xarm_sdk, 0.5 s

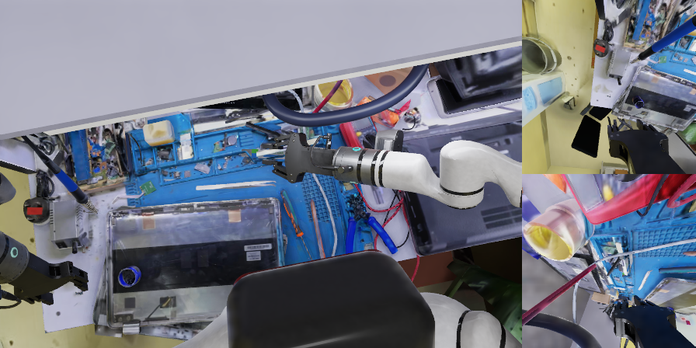R 297 -28 91, 37 75 -54, -92 24 -30, 24. L 134 344 156, -38 -6 -92, 18 -98 -1, 53. Camera 147 22 850, 15 -3 -99, -19 -98 0
right.set_servo_cartesian([297.4, -27.7, 91.1, -151.1, 51.9, -81.2])
right.set_gripper_position(312)
left.set_servo_cartesian([133.7, 343.9, 156.1, -179.5, 22.5, 10.8])
left.set_gripper_position(700)

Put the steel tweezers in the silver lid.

right.set_servo_cartesian([283.1, -21.2, 84.3, -170.9, 46.5, -100.7])
right.set_gripper_position(321)
left.set_servo_cartesian([133.6, 343.8, 155.9, -179.4, 22.4, 10.8])
left.set_gripper_position(713)
